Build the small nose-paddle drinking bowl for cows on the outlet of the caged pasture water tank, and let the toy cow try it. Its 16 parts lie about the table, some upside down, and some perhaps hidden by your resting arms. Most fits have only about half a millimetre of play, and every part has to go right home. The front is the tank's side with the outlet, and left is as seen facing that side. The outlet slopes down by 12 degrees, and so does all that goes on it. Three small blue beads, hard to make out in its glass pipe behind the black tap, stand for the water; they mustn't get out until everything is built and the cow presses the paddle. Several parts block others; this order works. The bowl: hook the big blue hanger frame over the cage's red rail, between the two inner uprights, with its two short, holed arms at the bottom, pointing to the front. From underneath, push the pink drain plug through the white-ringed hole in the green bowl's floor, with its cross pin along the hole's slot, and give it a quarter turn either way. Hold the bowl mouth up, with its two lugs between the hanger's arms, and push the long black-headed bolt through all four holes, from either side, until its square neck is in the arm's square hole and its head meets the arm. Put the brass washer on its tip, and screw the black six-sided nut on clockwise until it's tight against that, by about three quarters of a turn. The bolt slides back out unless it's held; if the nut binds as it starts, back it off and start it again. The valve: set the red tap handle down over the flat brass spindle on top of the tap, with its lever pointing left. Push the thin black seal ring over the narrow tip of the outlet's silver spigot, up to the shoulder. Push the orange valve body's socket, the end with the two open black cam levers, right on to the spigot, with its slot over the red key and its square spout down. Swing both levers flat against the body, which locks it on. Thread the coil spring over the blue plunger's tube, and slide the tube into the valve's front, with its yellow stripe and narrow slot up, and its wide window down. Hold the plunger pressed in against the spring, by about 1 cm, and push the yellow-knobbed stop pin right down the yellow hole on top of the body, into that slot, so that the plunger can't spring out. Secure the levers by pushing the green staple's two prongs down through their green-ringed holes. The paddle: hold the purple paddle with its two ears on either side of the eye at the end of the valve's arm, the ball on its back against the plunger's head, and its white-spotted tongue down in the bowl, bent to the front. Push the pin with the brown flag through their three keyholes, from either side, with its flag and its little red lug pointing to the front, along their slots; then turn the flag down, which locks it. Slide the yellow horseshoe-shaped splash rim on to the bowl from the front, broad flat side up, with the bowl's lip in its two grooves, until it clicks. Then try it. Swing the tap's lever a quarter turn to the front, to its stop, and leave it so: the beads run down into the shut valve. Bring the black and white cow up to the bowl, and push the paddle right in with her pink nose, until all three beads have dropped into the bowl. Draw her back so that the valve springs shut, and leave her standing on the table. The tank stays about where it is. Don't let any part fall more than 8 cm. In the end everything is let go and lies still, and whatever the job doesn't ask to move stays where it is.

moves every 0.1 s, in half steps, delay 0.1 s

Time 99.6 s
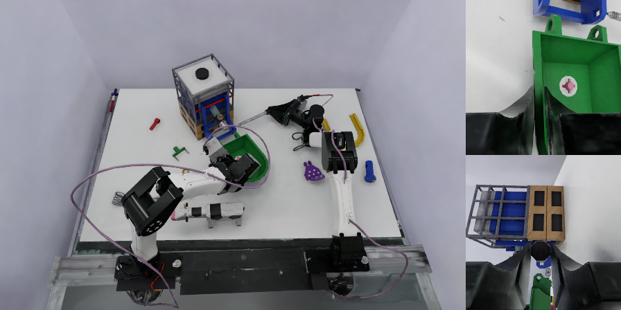C559 R548731449421497561498600503022 L500727381475552582581465547010

L491510514
L495512513499502496491
L498512509
L500510508
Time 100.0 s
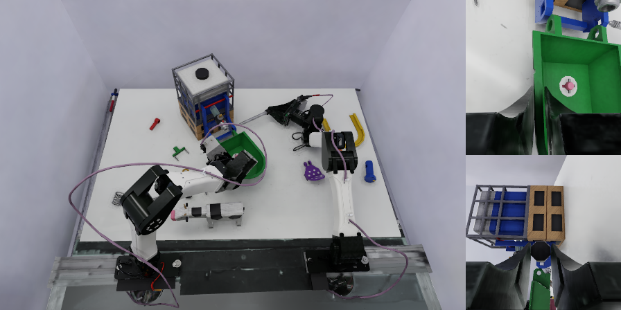C559 R548731449421497561498600503022 L498727384474552582580464548010

L502508508
L502506508
L500506508
L496506511
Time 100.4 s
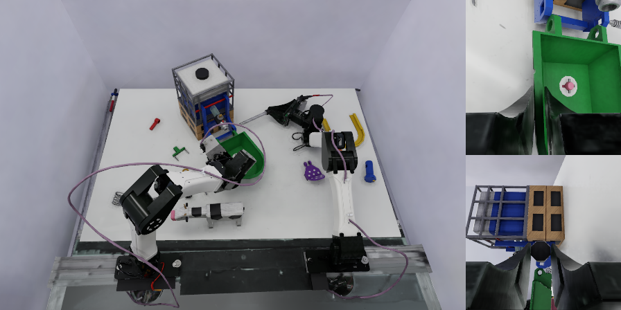C559 R548731449421497561498600502022 L498728384476552582581464547010

L496506509
L496504509
L499506504
L500508500
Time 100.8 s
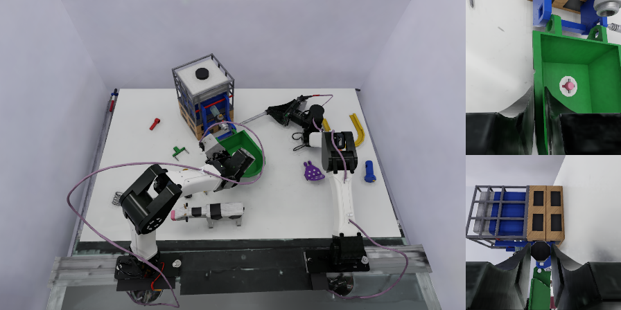C559 R548731449421497561498600502022 L498727385476552582580463547010

L500508500
L500508500
L500508500
L500508500
L500506500
L500506500
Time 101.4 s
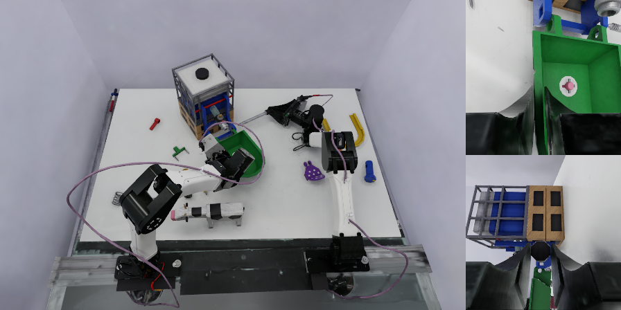C559 R548731449421497561498600503022 L498728385476552582580463547010

L500504500
L502504498
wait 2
L498502502
L495504507
L492504512
L491504514
